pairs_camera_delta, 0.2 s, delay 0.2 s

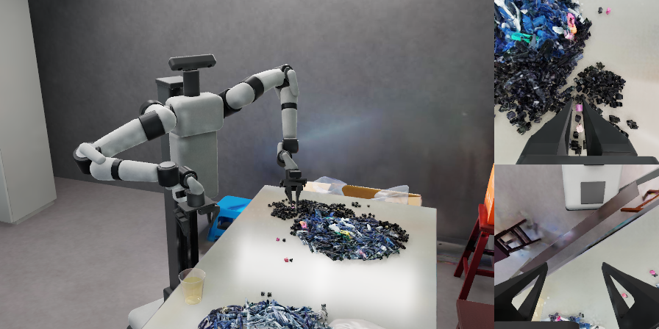R -158 204 1555, 2 92 39, 83 -23 51, 89. L 181 151 1859, 2 93 -35, -100 2 -1, 16. Base. Camera 806, 0 -94 -34

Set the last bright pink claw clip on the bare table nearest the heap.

R: position x=+0 y=+0 z=+0 grip=-1 | L: position x=+0 y=+4 z=+5 rotation rx=+0.4 ry=-0.1 rz=+0.2 grip=+1 | base forward=+0 left=+0 turn_left=+0.0
